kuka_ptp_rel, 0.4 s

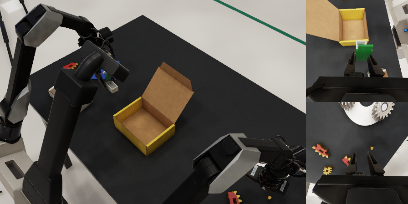R joints -28 113 -109 51 21 -34, 437 -455 66, 23 10 -97, 24 -97 -4, 29. L joints -9 92 -81 48 -48 86, 322 165 148, -8 -76 -65, -99 10 1, 27. Camera -106 -516 964, 45 47 -76, 72 -69 0

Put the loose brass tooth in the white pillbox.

R: PTP_REL {A1 -1.84, A2 3.00, A3 -4.38, A4 1.43, A5 -0.77, A6 0.30}
R: GRIP(29.3)
L: GRIP(0.2)
